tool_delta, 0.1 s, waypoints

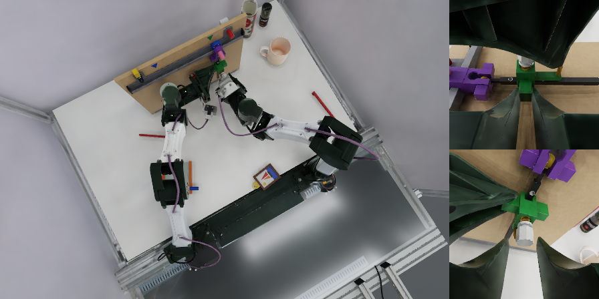R 7 794 358, -49 4 87, 81 -36 47, 34. L -39 779 381, 88 0 48, 0 100 1, 14. Camera 958, 1 99 12, 100 -1 0

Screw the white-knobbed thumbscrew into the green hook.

R517501502498504496499 L499500500500500500486
